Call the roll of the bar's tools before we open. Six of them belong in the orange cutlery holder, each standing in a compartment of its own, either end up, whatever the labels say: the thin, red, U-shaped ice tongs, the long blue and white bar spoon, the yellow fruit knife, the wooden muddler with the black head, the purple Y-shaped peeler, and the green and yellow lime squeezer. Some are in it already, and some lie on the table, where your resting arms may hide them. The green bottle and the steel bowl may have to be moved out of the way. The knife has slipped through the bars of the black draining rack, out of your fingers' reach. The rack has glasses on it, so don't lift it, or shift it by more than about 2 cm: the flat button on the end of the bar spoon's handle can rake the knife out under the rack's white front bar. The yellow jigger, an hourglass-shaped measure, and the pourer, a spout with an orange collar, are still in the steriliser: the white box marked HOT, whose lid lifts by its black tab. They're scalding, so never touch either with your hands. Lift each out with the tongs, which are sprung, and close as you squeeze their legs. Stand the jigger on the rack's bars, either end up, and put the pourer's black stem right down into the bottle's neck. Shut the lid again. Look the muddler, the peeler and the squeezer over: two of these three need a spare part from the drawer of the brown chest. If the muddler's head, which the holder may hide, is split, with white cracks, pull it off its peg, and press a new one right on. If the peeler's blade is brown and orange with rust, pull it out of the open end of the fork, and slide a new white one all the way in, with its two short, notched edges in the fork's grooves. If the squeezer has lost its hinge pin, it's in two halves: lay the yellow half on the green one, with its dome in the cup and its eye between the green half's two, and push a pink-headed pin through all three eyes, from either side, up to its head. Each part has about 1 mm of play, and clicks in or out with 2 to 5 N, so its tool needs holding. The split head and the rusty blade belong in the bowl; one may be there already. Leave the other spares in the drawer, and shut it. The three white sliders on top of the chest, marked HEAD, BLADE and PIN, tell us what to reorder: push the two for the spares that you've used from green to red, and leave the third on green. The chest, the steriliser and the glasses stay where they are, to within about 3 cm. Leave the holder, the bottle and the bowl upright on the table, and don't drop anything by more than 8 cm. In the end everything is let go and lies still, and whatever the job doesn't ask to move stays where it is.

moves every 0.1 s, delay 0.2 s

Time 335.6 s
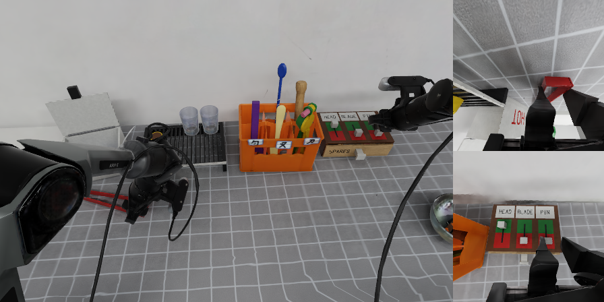C548 R593628379499581558600501501034 L435648334451587510481501402039

L500500500500500500505
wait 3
L500492500
L500485499
L503467503504500498500
L508452508508499496500
L515448516514497493500
L520450521517496491500
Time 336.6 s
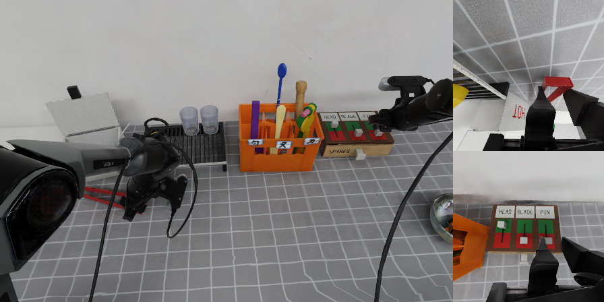C548 R593628379499581558600501501034 L435643335451587512481503402039

L522453521519496489500
L522452519520495488500
L522451518520494487500
L523451518520494485500
